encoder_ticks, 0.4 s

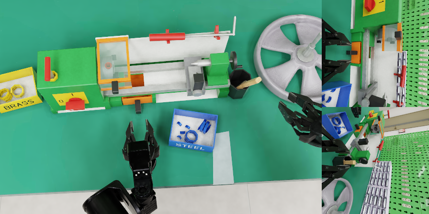R joints -10 -79 52 -103 -64 -22 10, 474 -283 191, 76 60 -24, 62 -78 0, 29. L joints -6 28 -57 -101 37 0 58, 461 87 71, 95 7 -31, 8 -100 1, 35. Camera 139 38 1089, 35 -1 -94, -3 -100 0
1932,1152,2637,872,1325,1800,2158,29,1978,2372,1401,900,2467,2044,2713,35

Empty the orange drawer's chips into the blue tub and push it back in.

1932,1152,2637,872,1325,1800,2158,32,1978,2374,1399,900,2466,2046,2714,36
